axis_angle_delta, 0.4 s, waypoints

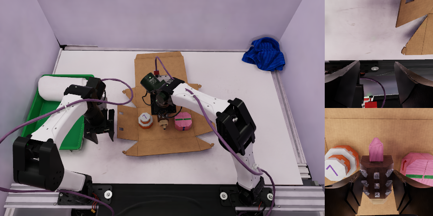R 329 16 78, 43 7 -90, 12 -99 -2, 46. L 190 238 109, 1 -10 -99, 12 -99 10, 59. Camera -178 9 943, 52 1 -85, 1 -100 0

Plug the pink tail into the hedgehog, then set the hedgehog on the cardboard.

right position: 0.6 -0.1 -1.4; rotation: -0.19 -0.84 -0.50 1.0; gripper: 0.2
left position: 0.0 0.0 0.0; gripper: 6.0
